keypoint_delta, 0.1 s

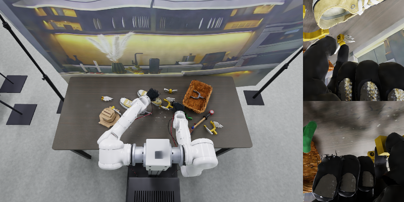R 189 1297 629, -63 69 36, -50 -1 -87, 9, tips 14 -148 196, 10 -158 188, 2 -128 109, 15 -127 98, 24 -125 89. L 57 1211 670, 41 91 2, 29 -15 94, 10, tips -6 151 185, -2 161 181, -18 123 105, -6 123 92, 0 126 80. Camera 1347, 1 88 47, 100 -2 0

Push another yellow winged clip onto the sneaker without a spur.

R493524505493497492502497508t500500500 L492510520475511496481507504
